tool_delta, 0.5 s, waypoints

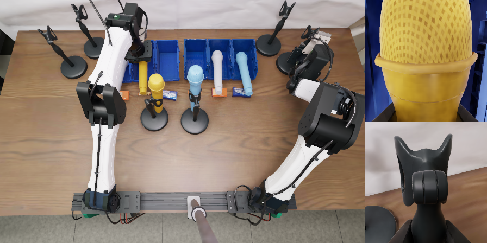R 467 662 513, 34 28 90, 94 -1 -35, 24. L -165 708 486, 6 98 19, 100 -7 5, 34. Camera 791, -1 95 30, 100 1 0

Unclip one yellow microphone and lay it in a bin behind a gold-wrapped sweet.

R500500500500500500476 L491498508501496500466
